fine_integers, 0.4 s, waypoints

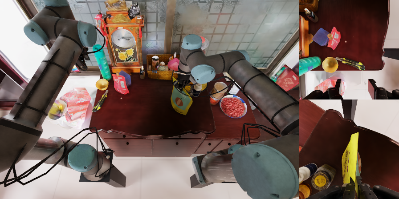R 360 -121 238, 0 0 -100, -52 85 0, 6. L 420 369 380, 0 0 -100, -100 1 0, 52. Camera -181 29 983, 53 3 -84, 1 -100 -3
35998,-12092,23757,-8488,30211,21,603,41954,36883,37968,-22103,22265,-34,5197

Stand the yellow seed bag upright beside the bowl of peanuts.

32417,-19950,25227,-16863,26462,-51,0,41976,36876,37995,-22096,22258,-61,5208
